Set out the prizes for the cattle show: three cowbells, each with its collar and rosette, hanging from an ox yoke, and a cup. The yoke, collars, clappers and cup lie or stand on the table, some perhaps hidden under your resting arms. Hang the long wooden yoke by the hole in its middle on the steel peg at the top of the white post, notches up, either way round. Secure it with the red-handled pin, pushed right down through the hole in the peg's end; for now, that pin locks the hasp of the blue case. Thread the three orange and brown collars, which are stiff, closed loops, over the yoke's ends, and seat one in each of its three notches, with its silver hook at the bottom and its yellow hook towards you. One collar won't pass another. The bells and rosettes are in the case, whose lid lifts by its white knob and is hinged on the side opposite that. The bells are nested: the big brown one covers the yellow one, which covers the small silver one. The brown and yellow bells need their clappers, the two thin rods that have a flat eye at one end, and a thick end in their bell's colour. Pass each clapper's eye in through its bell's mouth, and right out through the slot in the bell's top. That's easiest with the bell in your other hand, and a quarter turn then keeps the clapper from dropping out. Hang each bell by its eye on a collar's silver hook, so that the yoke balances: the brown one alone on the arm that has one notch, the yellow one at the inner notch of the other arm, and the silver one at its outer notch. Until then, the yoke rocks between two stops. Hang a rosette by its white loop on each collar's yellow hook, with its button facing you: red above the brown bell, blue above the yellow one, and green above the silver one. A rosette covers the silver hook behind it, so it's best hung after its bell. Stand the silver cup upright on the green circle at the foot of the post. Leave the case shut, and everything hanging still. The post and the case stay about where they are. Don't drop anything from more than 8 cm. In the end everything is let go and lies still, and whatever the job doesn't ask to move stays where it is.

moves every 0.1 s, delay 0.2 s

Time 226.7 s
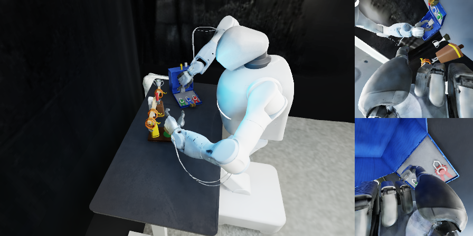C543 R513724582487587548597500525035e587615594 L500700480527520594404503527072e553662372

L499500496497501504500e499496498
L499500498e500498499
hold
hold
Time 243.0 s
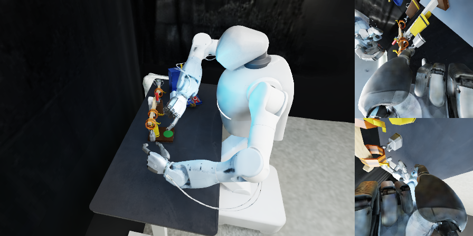C543 R491684438448582476539548579052e538624547 L470702421476517596403501475038e570662362

R503526561525510492500e508471508
R507526581530513490500e512464510
R513520596533516488500e516461511
R521510606534520486500e520460511
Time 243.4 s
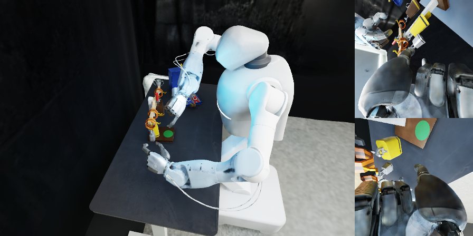C543 R494695464459590514555512583052e542613550 L470702421476517596403501475038e570662362

R530499609532522484500e523461511
R539490602529523484500e525464511
R543482588525522485500e525469509
R543479570520519486500e523475508
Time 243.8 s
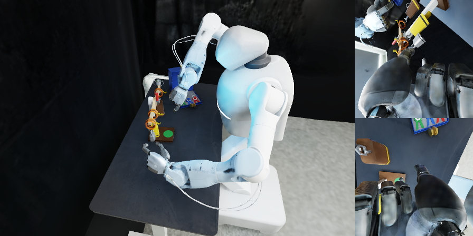C543 R508697510494576565574460554052e550598554 L470702421476517596403501475038e570662362

R535482548514515489500e517482506
R521489527508509494500e510490503
R507496509503503498500e504496501
R501499501
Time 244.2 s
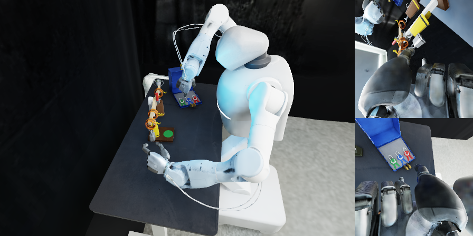C543 R522690532521559578574439526052e557589557 L470702421476517596403501475038e570662362

hold
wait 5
R499501502498501500500e502500503
R496504505495503501500e504501509
R492507509491505502500e507503516
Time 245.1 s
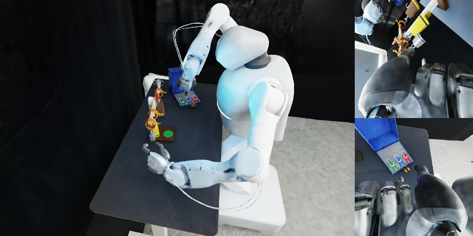C543 R523690532523559578574438526052e559589559 L470702421476517596403501475038e570662362

R489510514487507502500e511505522
R487512519483509503500e515507527
R486514523480510504500e519509531
R487515526479509505500e522512533
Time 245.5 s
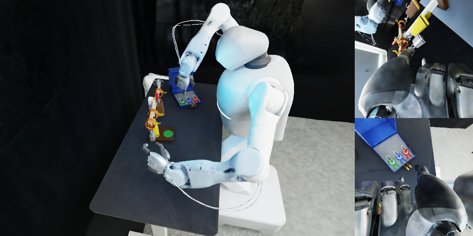C543 R518694538527573562579446529052e563591567 L470702421476517596403501475038e570662362

R490516528478508506500e525516534
R493517530478508507500e527519534
R498518530479507507500e528521531
R503520528479505507500e529523529
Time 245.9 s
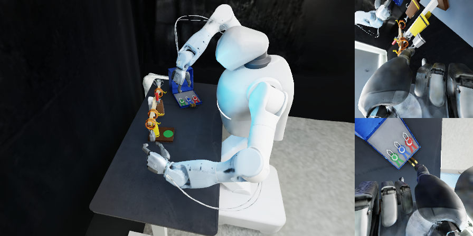C543 R514701550526592531587464533052e574597580 L470702421476517596403501475038e570662362

R507521525480504508500e529525526
R512521522483504508500e528525521
R515519517485502507500e526524517
R515518512487501506500e522522514
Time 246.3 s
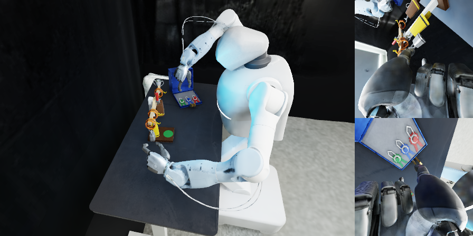C543 R517710562515599501593485535052e586607591 L470702421476517596403501475038e570662362

R514516508489501506500e518519510
R511511505492500504500e513514507
R507506502496500502500e507508504
R502502500e503503501
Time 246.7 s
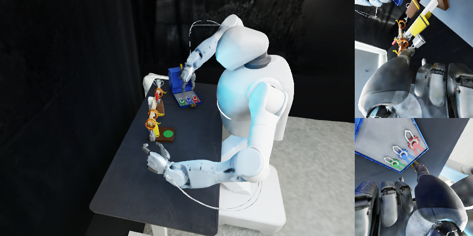C543 R523716566507599485594498535052e593615596 L470702421476517596403501475038e570662362

R500500500
hold
hold
hold
